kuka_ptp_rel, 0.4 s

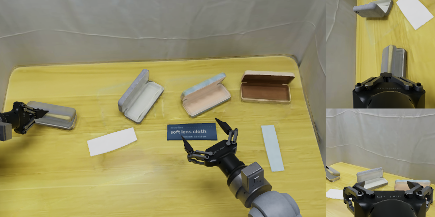R joints -104 72 32 127 13 -14 -2, 426 -223 178, 95 15 -27, 16 -99 1, 102. L joints 10 -50 44 -54 7 -26 35, 682 164 64, 39 -60 -70, -70 31 -65, 0. Camera 90 0 1012, 44 -16 -88, -35 -94 0

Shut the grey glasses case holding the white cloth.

L: PTP_REL {A1 1.01, A2 0.18, A3 0.26, A4 0.44, A5 0.71, A6 -0.69, A7 -1.58}
